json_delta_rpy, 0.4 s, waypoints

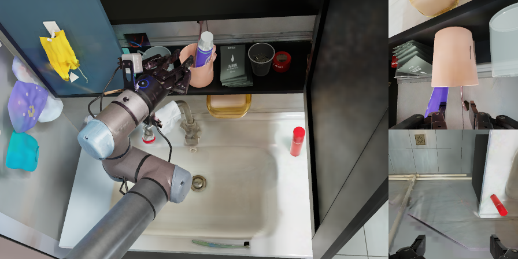R 371 -367 427, 50 0 -87, 2 100 1, 88. L 589 160 461, 85 -50 -17, 51 86 6, 34. Camera -1 -8 1181, 47 15 -87, 7 -99 -13

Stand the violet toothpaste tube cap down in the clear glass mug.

{"left": {"position": {"x": -14.8, "y": -26.8, "z": -17.9}, "rotation": {"roll": 4.8, "pitch": -16.3, "yaw": -1.8}, "grip": 0.48}}
